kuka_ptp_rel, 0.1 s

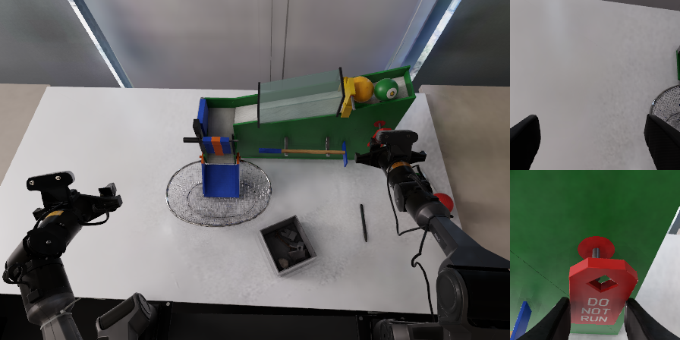R joints 2 94 -48 -9 -14 5, 457 -292 184, 89 1 -46, 5 -100 6, 40. L joints 36 49 -41 -30 44 36, 243 391 266, 75 17 -64, 22 -97 0, 81. Camera 3 0 875, 46 5 -89, 6 -100 -2

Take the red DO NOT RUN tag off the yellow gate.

R: PTP_REL {A1 -0.02, A2 0.54, A3 -0.48, A4 -0.07, A5 0.07, A6 0.02}
R: GRIP(28.5)
